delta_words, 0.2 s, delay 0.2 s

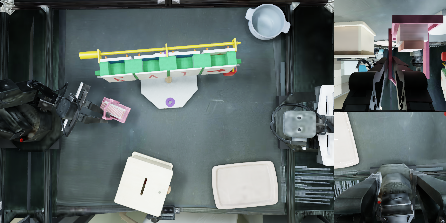R 286 554 -8, -23 97 0, 1 0 100, 37. L -204 745 9, 84 41 -35, 39 -1 92, 6. Camera 862, -1 100 4, 100 1 0

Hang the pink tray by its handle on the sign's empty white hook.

R right 0 tipaway 0 open 1 L left 41 up 5 away 47 tipnear 1 ccw 8 close 6
